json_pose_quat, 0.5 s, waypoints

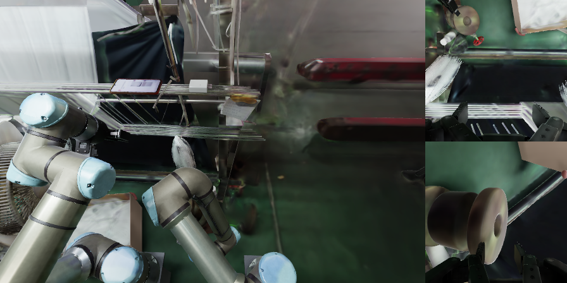R 297 114 269, 74 32 -60, 22 73 65, 43. L 367 315 799, 48 2 -88, 1 100 3, 88. Camera -83 -64 1341, 63 4 -77, 3 -100 -2
{"right": {"position": [0.297, 0.114, 0.269], "rotation": [0.348, 0.240, 0.861, 0.281], "gripper": 0.043}, "left": {"position": [0.367, 0.315, 0.799], "rotation": [0.248, 0.008, 0.969, 0.011], "gripper": 0.088}}

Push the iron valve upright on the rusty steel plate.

{"right": {"position": [0.289, 0.103, 0.253], "rotation": [0.412, 0.255, 0.808, 0.336], "gripper": 0.044}}
